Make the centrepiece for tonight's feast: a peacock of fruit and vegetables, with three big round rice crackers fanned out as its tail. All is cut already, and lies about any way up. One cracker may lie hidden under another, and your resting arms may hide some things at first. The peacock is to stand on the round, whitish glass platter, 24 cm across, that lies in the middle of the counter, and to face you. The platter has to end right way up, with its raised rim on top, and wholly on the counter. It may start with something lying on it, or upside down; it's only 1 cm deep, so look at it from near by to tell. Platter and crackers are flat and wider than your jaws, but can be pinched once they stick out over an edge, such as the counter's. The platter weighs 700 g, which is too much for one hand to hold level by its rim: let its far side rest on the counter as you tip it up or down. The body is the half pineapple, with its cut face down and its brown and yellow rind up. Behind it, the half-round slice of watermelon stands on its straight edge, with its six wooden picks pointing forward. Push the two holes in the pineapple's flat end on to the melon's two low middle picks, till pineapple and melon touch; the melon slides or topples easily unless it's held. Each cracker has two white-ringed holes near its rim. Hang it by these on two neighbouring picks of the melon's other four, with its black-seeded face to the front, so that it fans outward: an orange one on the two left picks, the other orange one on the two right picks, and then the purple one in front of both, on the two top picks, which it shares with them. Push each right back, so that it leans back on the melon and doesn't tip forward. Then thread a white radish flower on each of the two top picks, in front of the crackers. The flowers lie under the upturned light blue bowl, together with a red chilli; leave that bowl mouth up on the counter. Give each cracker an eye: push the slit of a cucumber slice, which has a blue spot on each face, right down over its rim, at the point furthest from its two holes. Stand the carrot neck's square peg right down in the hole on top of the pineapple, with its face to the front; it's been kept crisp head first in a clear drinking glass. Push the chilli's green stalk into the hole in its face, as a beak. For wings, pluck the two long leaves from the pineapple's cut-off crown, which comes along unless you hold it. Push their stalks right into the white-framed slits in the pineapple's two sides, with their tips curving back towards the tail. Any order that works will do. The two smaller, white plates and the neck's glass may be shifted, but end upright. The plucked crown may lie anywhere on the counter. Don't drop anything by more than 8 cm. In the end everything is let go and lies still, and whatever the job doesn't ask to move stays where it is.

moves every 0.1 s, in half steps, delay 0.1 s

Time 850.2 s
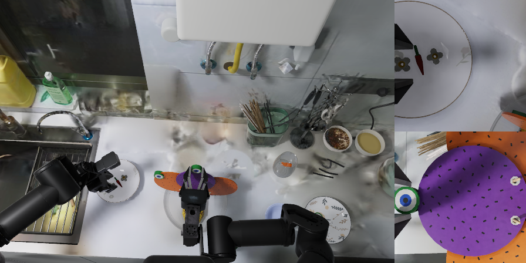C563 R510759345508515599400500508035e591745286 L432801347534593517544500410039e375722271

R498518494e501524479
R499518496e501528475
R501520496
R501518496
R501510498
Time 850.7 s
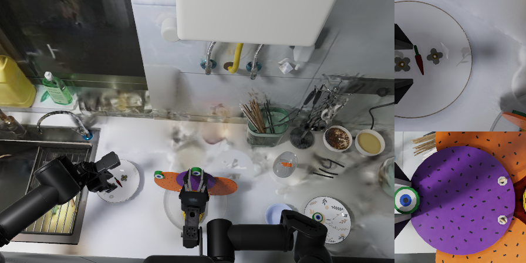C563 R509763344507515599400500508035e591749283 L432801347534593517544500410039e375722271

R499506498e502508491
R499504498e502508491
R501504498
hold
hold
